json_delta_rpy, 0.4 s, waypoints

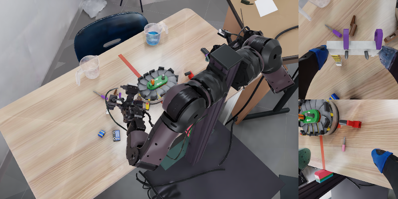R 222 -242 156, 44 50 -75, -4 -82 -57, 93. L 324 184 92, 77 -18 -61, -51 -75 -42, 76. Camera -261 462 1105, 43 -31 -85, -59 -81 0

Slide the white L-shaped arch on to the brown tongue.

{"right": {"position": {"x": 0.2, "y": 0.1, "z": 0.2}, "rotation": {"roll": 0.0, "pitch": -0.1, "yaw": 0.0}}, "left": {"position": {"x": -2.2, "y": -14.9, "z": 5.9}, "rotation": {"roll": -10.2, "pitch": -0.6, "yaw": 10.2}, "grip": 0.37}}
